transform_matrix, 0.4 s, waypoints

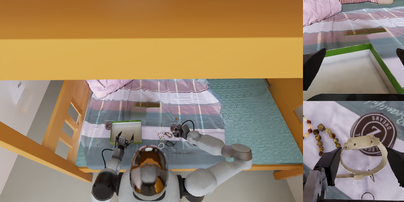R 504 -206 41, 48 33 -82, 56 -83 -1, 62. L 410 202 201, 94 -17 -28, -18 -98 1, 98. Camera -95 -12 1428, 55 3 -83, 5 -100 0
right matrix: 0.679 0.560 0.476 0.504 0.453 -0.829 0.328 -0.206 0.578 -0.007 -0.816 0.041; gripper: 0.062
left matrix: 0.279 -0.177 0.944 0.410 -0.045 -0.984 -0.171 0.202 0.959 0.005 -0.283 0.201; gripper: 0.098

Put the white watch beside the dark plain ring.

right matrix: 0.682 0.553 0.478 0.497 0.448 -0.833 0.324 -0.216 0.578 -0.007 -0.816 0.028; gripper: 0.036
